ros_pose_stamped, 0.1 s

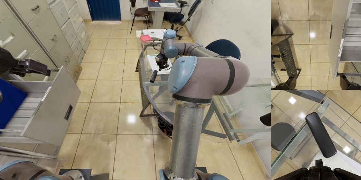R 774 -233 66, 0 1 -100, 76 66 0, 0. L 370 358 430, 47 -1 -88, 1 100 -1, 88. Camera 75 -4 732, 58 -1 -81, -1 -100 1
right_pose: {position: {x: 0.7738, y: -0.2329, z: 0.0662}, orientation: {x: -0.415, y: -0.910, z: -0.003, w: 0.002}}
right_gripper: {position: 0.0003}
left_pose: {position: {x: 0.3702, y: 0.3578, z: 0.4297}, orientation: {x: 0.004, y: 0.971, z: -0.007, w: 0.241}}
left_gripper: {position: 0.0875}

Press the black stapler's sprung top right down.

right_pose: {position: {x: 0.7751, y: -0.2203, z: 0.0672}, orientation: {x: -0.343, y: -0.939, z: -0.003, w: 0.002}}
right_gripper: {position: 0.0004}
left_gripper: {position: 0.0876}
